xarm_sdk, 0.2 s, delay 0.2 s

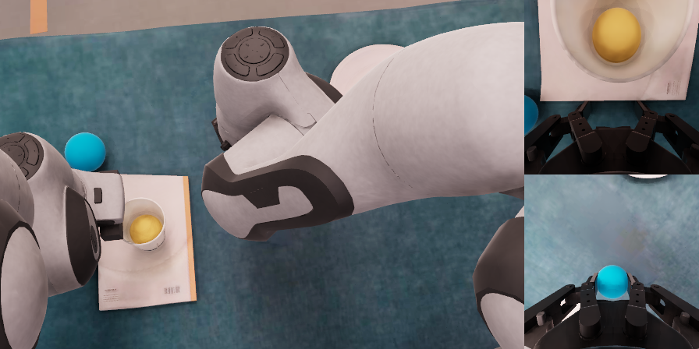R 366 -17 89, 1 2 -100, -79 -62 -2, 40. L 319 244 14, 0 0 -100, -100 4 0, 69. Camera 23 21 983, 35 -5 -94, -15 -99 0
right.set_servo_cartesian([366.1, -17.2, 88.5, -178.8, 0.4, -52.0])
right.set_gripper_position(404)
left.set_servo_cartesian([318.8, 243.6, 13.7, -179.8, -0.3, -92.5])
left.set_gripper_position(685)

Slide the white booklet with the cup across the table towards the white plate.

right.set_servo_cartesian([396.9, -105.5, 89.1, -175.5, 2.1, -37.0])
right.set_gripper_position(4)
left.set_servo_cartesian([318.6, 166.7, 13.7, -179.8, -0.3, -95.4])
left.set_gripper_position(686)
